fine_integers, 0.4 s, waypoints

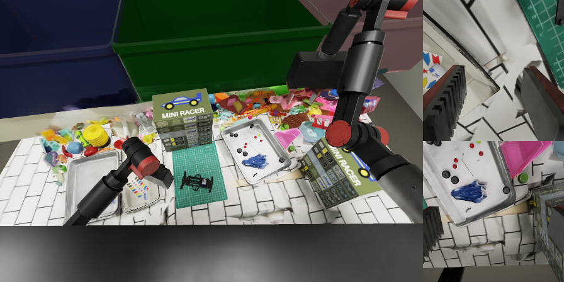R 549 -302 349, 0 0 -100, 0 -100 0, 70. L 358 203 81, 0 -1 -100, -41 -91 1, 34. Base. Head 0 58. Camera 109 -1 792, 53 -1 -85, -1 -100 0
54877,-30203,34926,-31410,-17,-72,7000,35764,20328,8111,30677,-6495,15,3437,0,0,0,-2,10112

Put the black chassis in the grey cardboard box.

54895,-30204,34950,-31410,-16,-77,7000,36714,14562,6684,28783,-11970,-3,3354,-2,2,3,-2,10091
